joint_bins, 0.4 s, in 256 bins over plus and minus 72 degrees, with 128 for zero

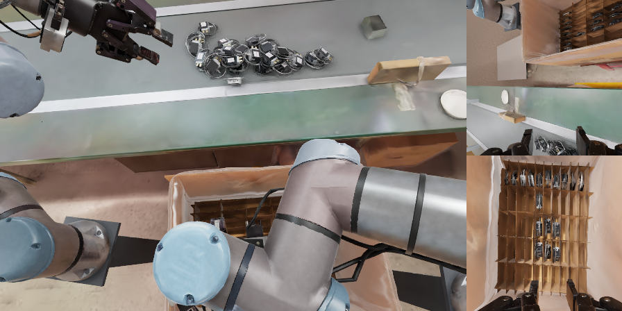R joints 164 -70 97 -116 -90 -28, 35 104 171, 0 -1 -100, -98 -21 0, 36. L joints 57 -108 122 -138 -122 -52, 381 249 393, 12 -70 -71, -13 69 -71, 52. Camera 50 52 737, 35 10 -93, 12 -99 -6

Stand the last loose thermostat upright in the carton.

128 128 128 128 128 128 103 128 128 128 128 128 128 150
